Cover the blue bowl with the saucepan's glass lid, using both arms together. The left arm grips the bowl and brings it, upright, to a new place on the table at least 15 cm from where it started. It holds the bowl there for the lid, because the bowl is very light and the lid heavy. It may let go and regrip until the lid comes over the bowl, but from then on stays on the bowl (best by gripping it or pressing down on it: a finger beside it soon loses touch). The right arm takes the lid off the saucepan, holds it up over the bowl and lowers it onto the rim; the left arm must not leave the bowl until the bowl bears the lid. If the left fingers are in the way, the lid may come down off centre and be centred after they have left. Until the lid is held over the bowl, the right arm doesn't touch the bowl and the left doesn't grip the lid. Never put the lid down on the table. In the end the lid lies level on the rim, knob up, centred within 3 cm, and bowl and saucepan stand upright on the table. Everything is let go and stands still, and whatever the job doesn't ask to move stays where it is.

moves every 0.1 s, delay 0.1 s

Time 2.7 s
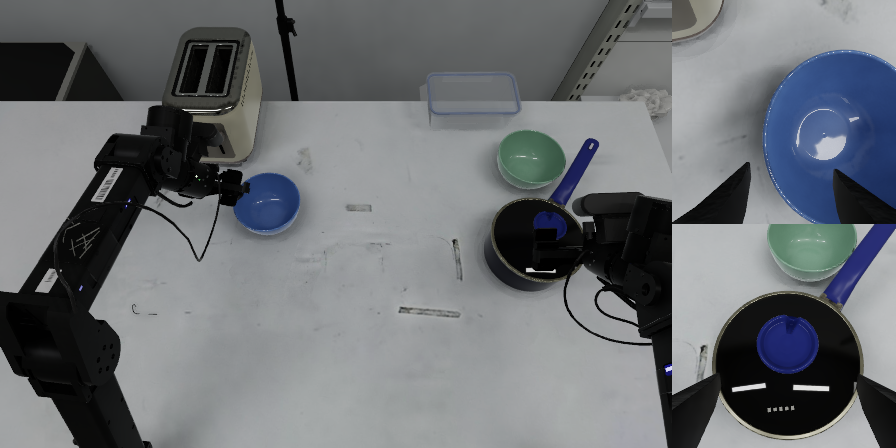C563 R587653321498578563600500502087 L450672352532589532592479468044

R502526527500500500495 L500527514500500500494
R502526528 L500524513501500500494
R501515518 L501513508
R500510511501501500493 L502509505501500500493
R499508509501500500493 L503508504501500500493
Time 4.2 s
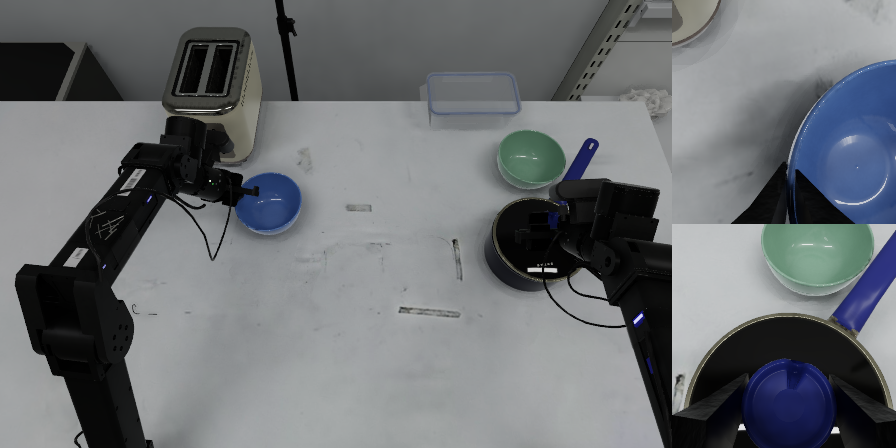C563 R587666334498577563600500503052 L451684358533589532592478467005

R501475499 L499481500
R501462501 L500472501
R500469503 L500479500
R498485503 L500490498
R498495501 L500496498
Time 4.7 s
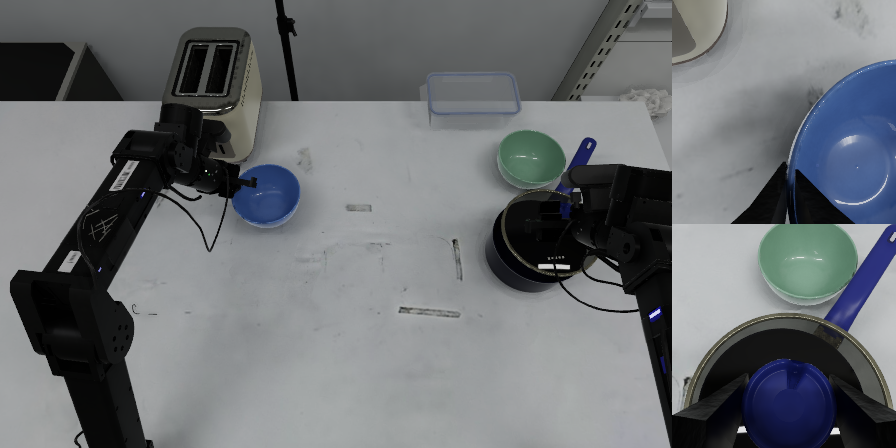C563 R588657333500579561600499502052 L451677358532590531592479468005

R498494503 L500496500
R498493504 L500495501
R498493505 L500495501
R498493505 L501496501
R498494504 L500497500
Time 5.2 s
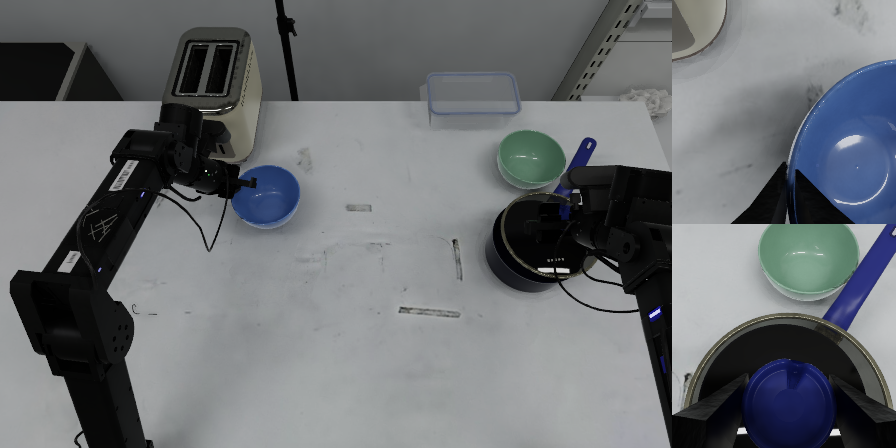C563 R588657333500579562600499502052 L451677358532590531592479468005

R499496502 L500497500
R499498501 L500498500
R499498500
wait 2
R490499495500496500490 L510500495500506499496
R480500491500492500490 L520500490500511499496
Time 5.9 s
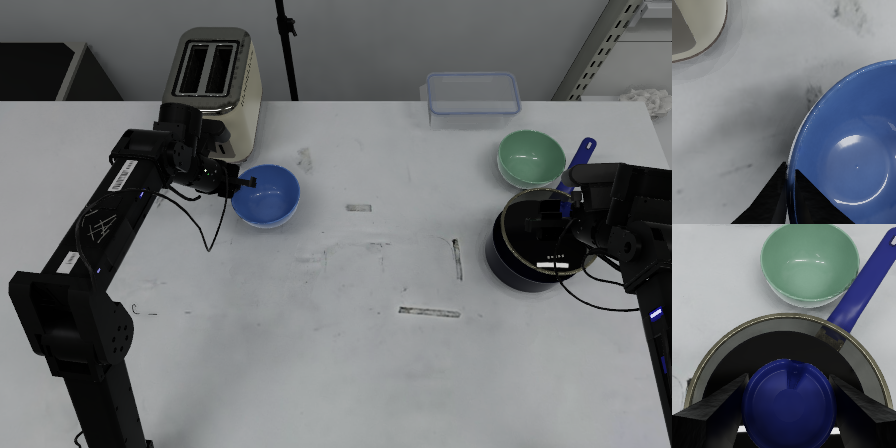C563 R587656333499578563600500503052 L451676358532589532592479467005

R466502483499485500490 L534501482500519500496
R458504477498481500490 L545502476499525500496
R454504474498479500490 L549503473499528500496
R454504474499479500490 L547503474499529500496
R455505474499479500490 L546506474499528500496
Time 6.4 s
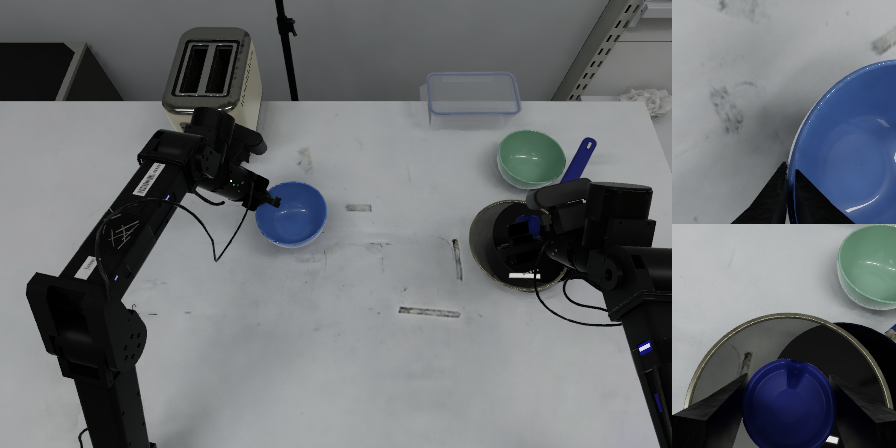C563 R570655325483577561596500527052 L468675349541589521577479440005

R455505474498479500490 L544508473499528500496
R454505475498479500490 L545507473499528500496
R454505474498479500490 L545506473499528500496
R455505473499479499490 L545506472498528500496
R455505473499480499490 L545506471497528500496
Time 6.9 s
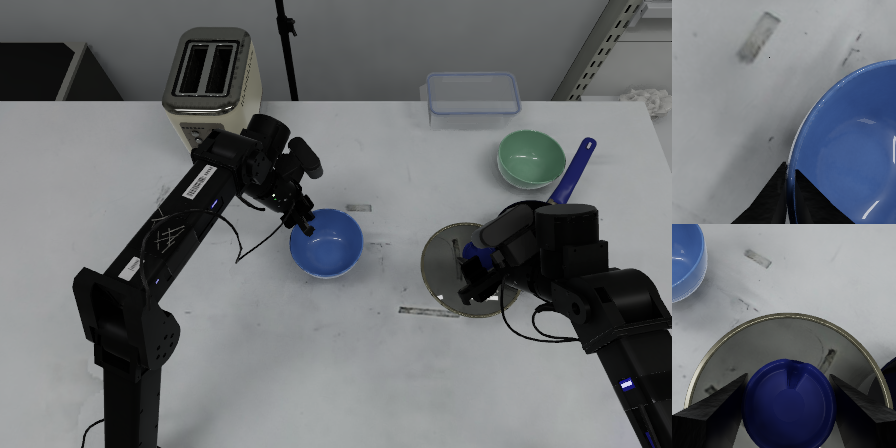C563 R546655313462577551580500560052 L491676338546589501542480411005

R455505475498480500490 L543511472497528500496
R455505476498481500490 L542515471497527501496
R455507480498483499490 L526521479497518501496
R456507484499485499490 L511524486497509501496
R459509494500490499490 L501520496498503500496
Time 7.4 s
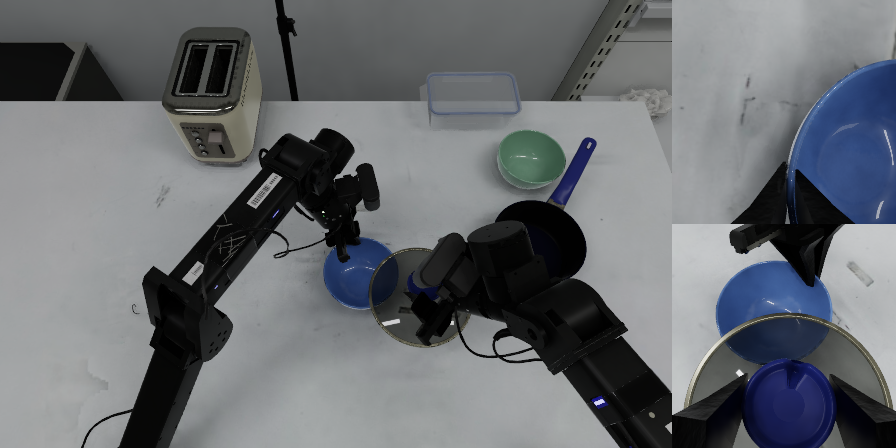C563 R527657303449578538560501580052 L508680328543589485511478403005

R461509501500495500490 L499515500
R469509506 L501508499
R475508507 L501505498
R484506507 L500505498
R489505505 L500505498
